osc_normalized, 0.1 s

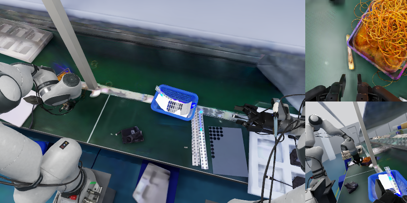R 430 -283 274, 0 100 0, 94 0 -34, 89. L 391 578 47, 6 37 -93, 98 -17 0, 25. Camera -25 -12 1076, 47 12 -88, 24 -97 0

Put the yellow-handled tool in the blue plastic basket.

[0.000, 0.000, 0.000, 0.000, 0.000, 0.000, -1.00, 0.000, 0.026, -0.041, 0.000, 0.000, 0.000, 0.45]
